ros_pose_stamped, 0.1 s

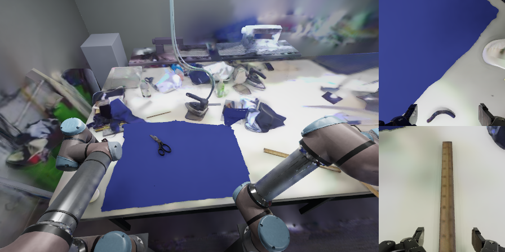R 381 -780 71, 20 43 -88, 91 -42 0, 70. L 429 472 203, 21 12 -97, -59 81 -3, 87. Camera -103 14 969, 67 -4 -74, -8 -100 -2
right_pose: {position: {x: 0.3807, y: -0.7804, z: 0.0714}, orientation: {x: -0.819, y: -0.520, z: -0.203, w: 0.132}}
right_gripper: {position: 0.0699}
left_pose: {position: {x: 0.4293, y: 0.4721, z: 0.2028}, orientation: {x: -0.311, y: 0.943, z: 0.022, w: 0.120}}
left_gripper: {position: 0.0868}

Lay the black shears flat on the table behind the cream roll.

right_pose: {position: {x: 0.3808, y: -0.7803, z: 0.0713}, orientation: {x: -0.819, y: -0.520, z: -0.203, w: 0.132}}
left_pose: {position: {x: 0.5208, y: 0.3854, z: 0.1697}, orientation: {x: -0.286, y: 0.955, z: 0.003, w: 0.080}}
left_gripper: {position: 0.0876}
